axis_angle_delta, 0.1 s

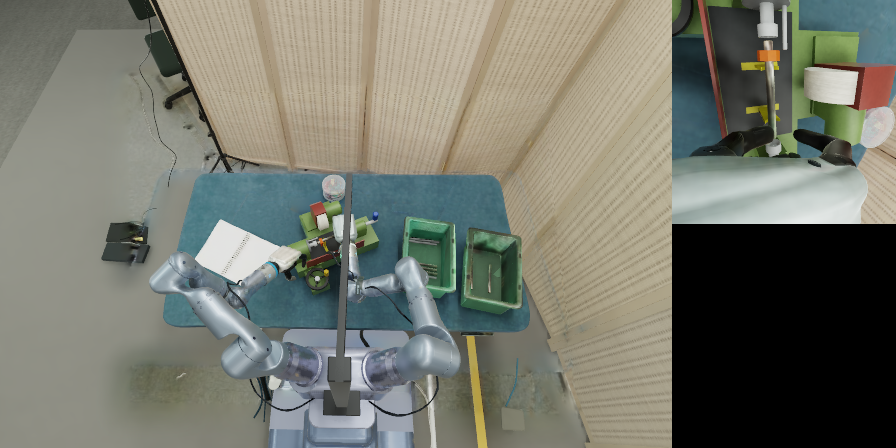R 506 26 164, 32 13 -94, 86 37 34, 20, tips 0 105 104, -20 125 131, -26 79 87, -42 75 79, -59 69 78. L 331 164 170, -18 -35 -92, 85 -53 4, 44, tips 4 86 123, 21 126 146, 30 69 105, 44 68 91, 58 62 77. Camera -152 -7 1407, 48 3 -88, 3 -100 -2

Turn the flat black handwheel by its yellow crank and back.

right position: 1.2 -2.6 0.9; rotation: -0.03 -0.01 -1.00 3.5; gripper: 1.4; thumb: 0.0 0.0 0.0; index: 0.0 0.0 0.0
left position: 0.3 -1.2 -0.3; rotation: 0.34 -0.39 -0.85 6.6; gripper: 5.2; index: 0.0 0.0 0.0; middle: 0.0 0.0 0.0; little: 0.0 0.0 0.0
